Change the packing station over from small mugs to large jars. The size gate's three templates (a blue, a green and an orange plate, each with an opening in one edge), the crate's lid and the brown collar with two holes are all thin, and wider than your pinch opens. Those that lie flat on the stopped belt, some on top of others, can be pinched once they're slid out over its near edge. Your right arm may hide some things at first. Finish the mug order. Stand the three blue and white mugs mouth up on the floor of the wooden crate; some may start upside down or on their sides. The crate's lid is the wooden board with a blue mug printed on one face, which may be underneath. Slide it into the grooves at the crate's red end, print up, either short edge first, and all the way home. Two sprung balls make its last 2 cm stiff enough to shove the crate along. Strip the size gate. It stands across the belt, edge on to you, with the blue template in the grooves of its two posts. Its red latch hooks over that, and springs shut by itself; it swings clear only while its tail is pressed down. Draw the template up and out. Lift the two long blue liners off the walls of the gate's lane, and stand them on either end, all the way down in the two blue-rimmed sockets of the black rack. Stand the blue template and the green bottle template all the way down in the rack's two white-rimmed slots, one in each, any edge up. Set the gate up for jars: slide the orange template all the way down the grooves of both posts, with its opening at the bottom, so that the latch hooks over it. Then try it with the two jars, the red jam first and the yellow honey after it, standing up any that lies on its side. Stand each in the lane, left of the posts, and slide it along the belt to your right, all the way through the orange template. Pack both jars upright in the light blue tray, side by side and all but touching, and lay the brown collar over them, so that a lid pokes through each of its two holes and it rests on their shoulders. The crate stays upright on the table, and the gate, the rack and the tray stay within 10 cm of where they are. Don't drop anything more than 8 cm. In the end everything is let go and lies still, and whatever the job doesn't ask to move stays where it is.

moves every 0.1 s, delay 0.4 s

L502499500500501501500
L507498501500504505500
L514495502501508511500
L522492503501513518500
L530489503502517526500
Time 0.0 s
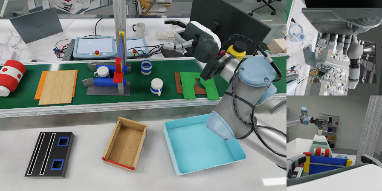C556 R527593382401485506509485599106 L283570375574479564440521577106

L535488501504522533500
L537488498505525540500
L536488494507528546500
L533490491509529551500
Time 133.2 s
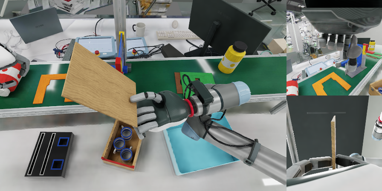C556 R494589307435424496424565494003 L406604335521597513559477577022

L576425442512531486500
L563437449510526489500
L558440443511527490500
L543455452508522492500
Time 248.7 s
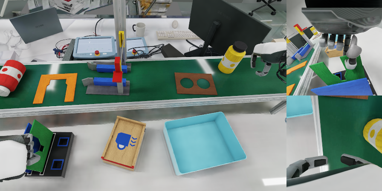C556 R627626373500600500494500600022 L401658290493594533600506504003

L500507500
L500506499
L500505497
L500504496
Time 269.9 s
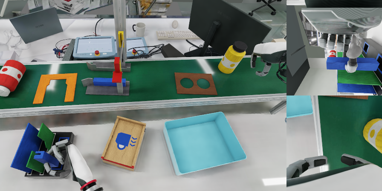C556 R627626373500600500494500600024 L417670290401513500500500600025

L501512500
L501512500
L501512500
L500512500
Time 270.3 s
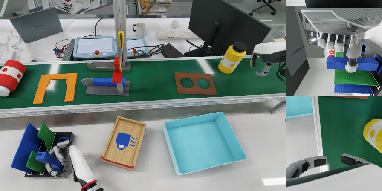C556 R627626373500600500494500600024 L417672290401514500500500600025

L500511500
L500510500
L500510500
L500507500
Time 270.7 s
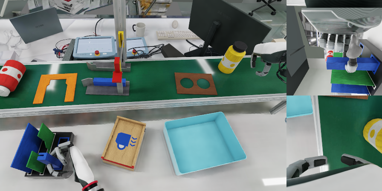C556 R627626373500600500494500600024 L417675290401514500500500600025

L500507500
L500506500
L500506500
L500506500
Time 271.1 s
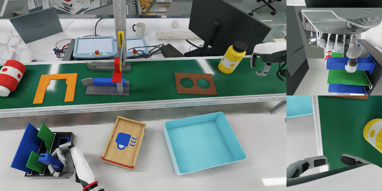C556 R627626373500600500494500600024 L417678290401514500500500600025

L500505500
L500505500
L500505500
L500505500
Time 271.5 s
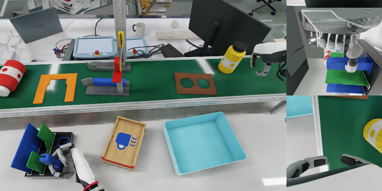C556 R627626373500600500494500600024 L417679290401514500500500600025

L500505500
L500504500
L500504500
L500504500
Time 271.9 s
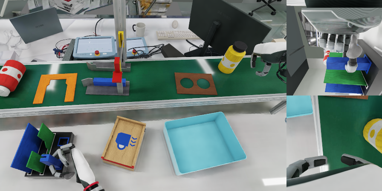C556 R627626373500600500494500600024 L417680290401514500500500600025

L500504500
L500504500
L500504500
L500503500
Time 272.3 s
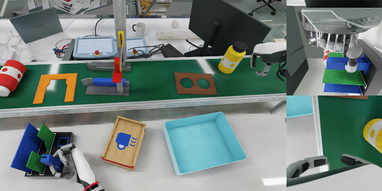C556 R627626373500600500494500600024 L417681290401514500500500600025

L501503500
L501503500
L501503500
L501503500
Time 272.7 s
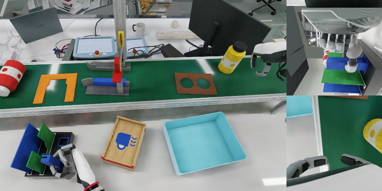C556 R627626373500600500494500600024 L417682290401513500500500600025

L501503500
L501503500
L501503500
L501503500
L501503500
L501503500
L501503500
L501503500
R500500500500500500509 L501503500500500499530
R500500500500500500509 L501503500500500499530
R500500500500500500507 L501503500500500499525
L500500500500500500507
L500500500500500500505
L500500500500500500505
hold
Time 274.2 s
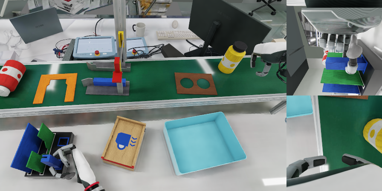C556 R627626373500600500494500600028 L417683290401514500500500600039

R500500500500500500510 L504498500
R500500500500500500510 L507497500
R500500500500500500508 L509496500
R500500500500500500505 L511495500
L512495500
L511496500
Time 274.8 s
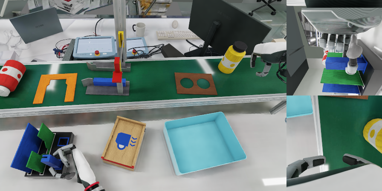C556 R627626373500600500494500600033 L417683290401513500500500600040

L511496500
L508497500
R500500500500500500511 L508497499
R500500500500500500511 L507497499
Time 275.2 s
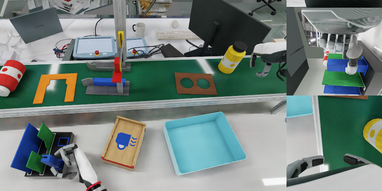C556 R627626373500600500494500600034 L419682290401513500500500600040

R500500500500500500508 L507497499
R500500500500500500505 L507498499
L507498500
L507498500
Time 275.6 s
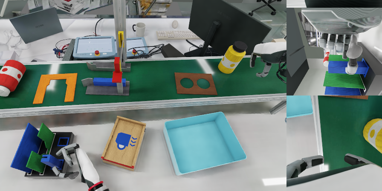C556 R627626373500600500494500600039 L421681290401513500500500600040

L506498500
L506498500
L505498499
L505498499
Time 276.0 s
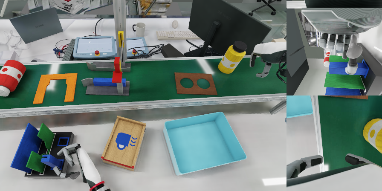C556 R627626373500600500494500600041 L422680290401513500500500600040

L505498499
L505498499
L506498500
L506498500
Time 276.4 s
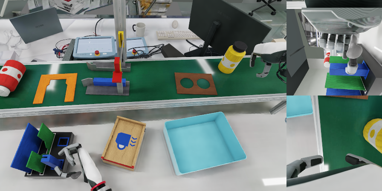C556 R627626373500600500494500600041 L423680290401513500500500600040

L506498500
L505498500
L504499499
L503499499
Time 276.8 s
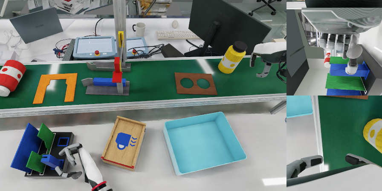C556 R627626373500600500494500600041 L424679290401513500500500600040

L502500499
hold
hold
hold
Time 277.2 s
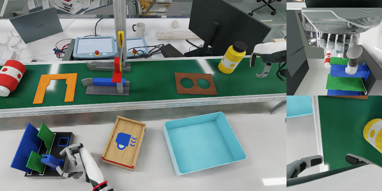C556 R627626373500600500494500600041 L425679290401513500500500600040

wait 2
L503484512504493492500
L509455532510482477500
L513440542513477469500
L511447537512480472500
L508462526509486480500
L504478515505492488500
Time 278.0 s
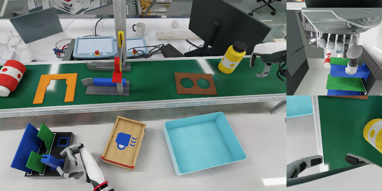C556 R627626373500600500494500600042 L426677291401517498497498600040

L502489508502496494500
L501494504501498497500
L500497502
L500498501
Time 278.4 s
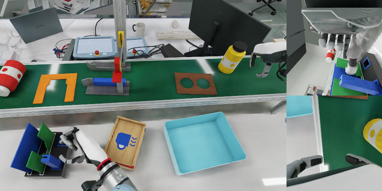C556 R627626373500600500494500600042 L429666298408537486481492598040

hold
hold
hold
hold
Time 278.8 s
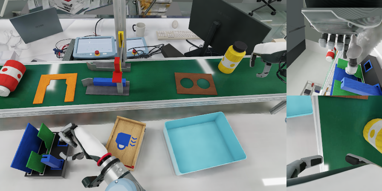C556 R627626373500600500494500600042 L429664300410541484478492597040

L497500501500499500500
L490497506501494498500
L479492513502488494500
L467487522503480489500
L458481531504474483500
L453476541504469476500
L452470550504467469500
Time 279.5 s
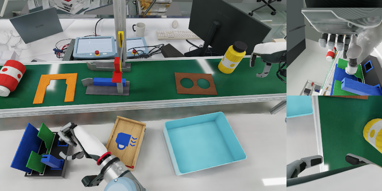C556 R627626373500600500494500600042 L428663300411542482477491597040

L456462561504468462500
L463451572505472456500
L472436583507480452500
L480416593509489449500
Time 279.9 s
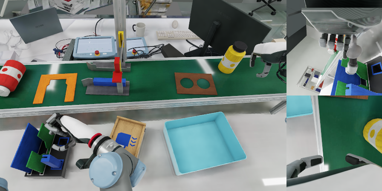C556 R627626373500600500494500600042 L419659307422553467457493590040

L488429574509495460500
L492410577511504461500
L493391575515512463500
L495409559513511472500
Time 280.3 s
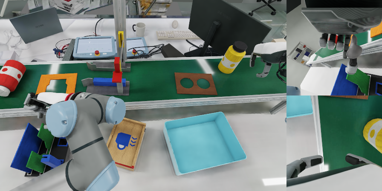C556 R627626373500600500494500600042 L409649323455576453435509576040

L494388558516518474500
L492372552519523477500
L494395538516520483500
L493380532519524486500
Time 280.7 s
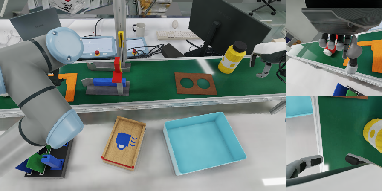C556 R627626373500600500494500600042 L407629342484590459441524577040

L492375523520526490500
L493401515516521493500
L493398508517522496500
L493404501517521499500
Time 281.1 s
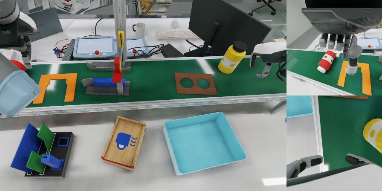C556 R627626373500600500494500600042 L405602355498596473459524588040

L494412497516520501500
L495429496513516502500
L497452496509511502500
L499471497505507501500
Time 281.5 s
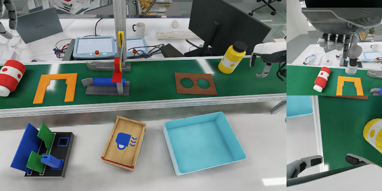C556 R627626373500600500494500600042 L403576360502599488478513597041

L500485498503504501500
L500492499
L500496500
hold
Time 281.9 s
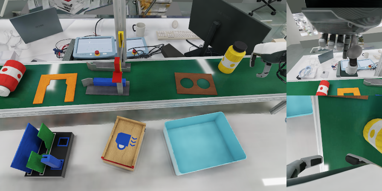C556 R627626373500600500494500600042 L402558359500600499492501600041

hold
hold
hold
hold
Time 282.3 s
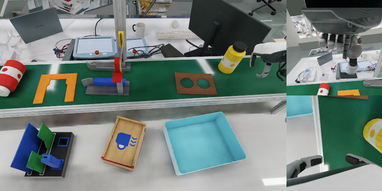C556 R627626373500600500494500600042 L402556359500600500494500600041

hold
R491500505501499500500
R465498518504495498500
R423495535508489496500
R371490550513482495500
R384491543512484496500
R343485544516480496500
R378488530512485498500
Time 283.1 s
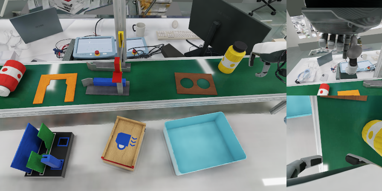C556 R624626375501600501492499600042 L402555359500600501494499600041

R333480525516482499500
R369483516512486499500
R401487509509490500500
R362477501512487502500
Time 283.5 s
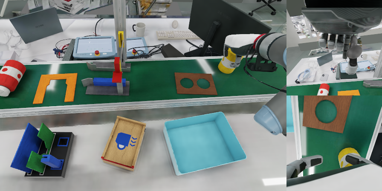C556 R591623387504599513476488596042 L402555359500600501494499600041

R391481498510490502500
R338467486514487504500
R371472486511490504500
R402478487508493503500
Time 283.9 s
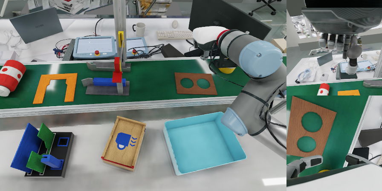C556 R564620392503597523467480592042 L402555359500600501494499600041

R375467473510491505500
R403474477508493504500
R369459462511492507500
R398467468508494506500
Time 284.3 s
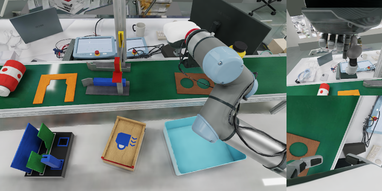C556 R532614391498595532459470586042 L402556359500600501494499600041

R384457457509494508500
R389455453508494509500
R414464462506495507500
R432469467505497506500
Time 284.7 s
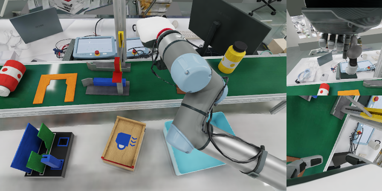C556 R502605384491591540454461580042 L402556359500600501494499600041

R458481478503498504500
R475488487
R486494492
R493497496
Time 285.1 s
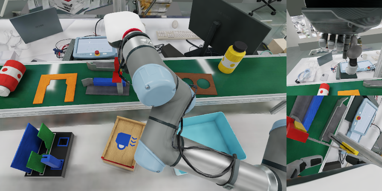C556 R480597376485588544454454576042 L402556359500600501494499600041

R496499498
R497499499
R498500499
hold
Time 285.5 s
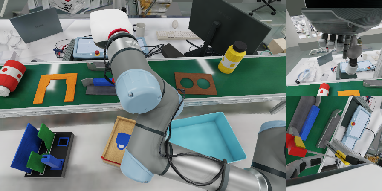C556 R473593372482587546454451574042 L402556359500600501494499600041

hold
hold
hold
R499505502499501499500
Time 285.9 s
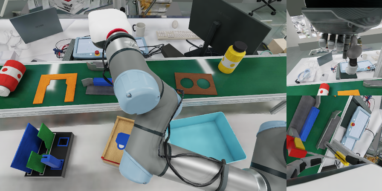C556 R472593372481587546454451574042 L402556359500600501494499600041

R492517506496503497500
R484536512493506495500
R475557518488509492500
R470577521484514489500
R468592522481518486500
R471600519479522483500
R478601514479525481500
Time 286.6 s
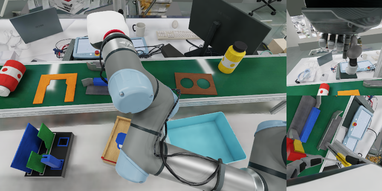C556 R470597373484588544455454576042 L402556359500600501494499600041

R488595507480527480500
R498585499482529479500
R508571491485529479500
R515555485487528480500
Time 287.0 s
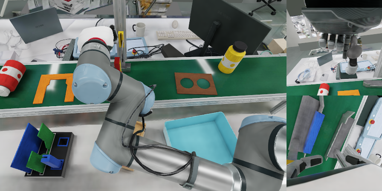C556 R462621379502596529464473589042 L402556359500600501494499600041

R520540482490525482500
R520527481493521484500
R517516484495515488500
R512509489497510492500
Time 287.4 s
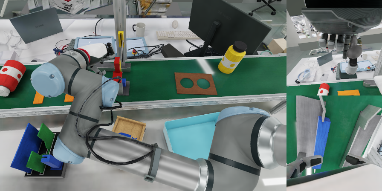C556 R461641379524596512483492598042 L402556359500600501494499600041

R507504493499506496500
R504502496499503498500
R502501498
hold
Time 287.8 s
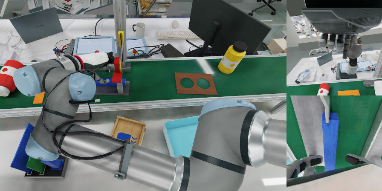C556 R466647375537593501499499600042 L402556359500600501494499600041

hold
hold
hold
hold
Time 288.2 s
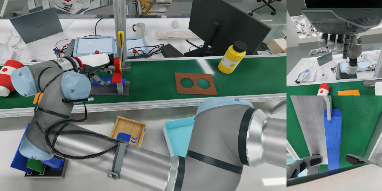C556 R467648374538592500501500600042 L402556359500600501494499600041

hold
R501505500
R501511499
R502516499500499500500
R503520498
R505523498
R505521498
R505519499
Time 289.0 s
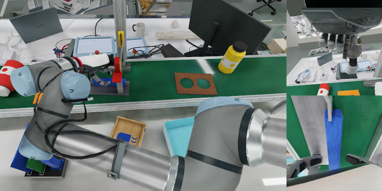C556 R466648374538593499501500600043 L402556359500600501494499600041

R504513499
R503508500
R503505500501499499460
R502504500501499499460
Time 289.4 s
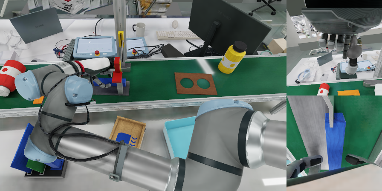C556 R467653374538593499501500600043 L402556359500600501494499600041

R502503500500499499476
R502503499500500500482
R502503499500500500482
R502503499500500500482
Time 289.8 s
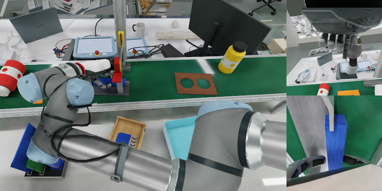C556 R467654374538593500500500600028 L402556359500600501494499600041

R502497499
R502491499
R501488499
R501482500
